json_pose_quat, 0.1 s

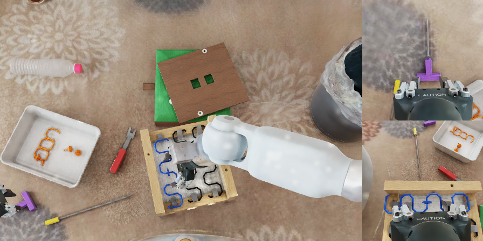R 344 57 165, -6 43 -90, 97 25 6, 68. L 265 498 57, 10 -14 -98, 80 59 0, 45. Camera 106 14 1238, 34 1 -94, 4 -100 0
{"right": {"position": [0.344, 0.057, 0.165], "rotation": [0.156, -0.591, -0.776, -0.157], "gripper": 0.068}, "left": {"position": [0.265, 0.498, 0.057], "rotation": [0.077, 0.449, 0.889, -0.040], "gripper": 0.045}}

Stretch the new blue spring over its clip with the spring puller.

{"right": {"position": [0.343, 0.056, 0.159], "rotation": [0.157, -0.592, -0.775, -0.155], "gripper": 0.050}, "left": {"position": [0.263, 0.499, 0.054], "rotation": [0.077, 0.455, 0.886, -0.040]}}
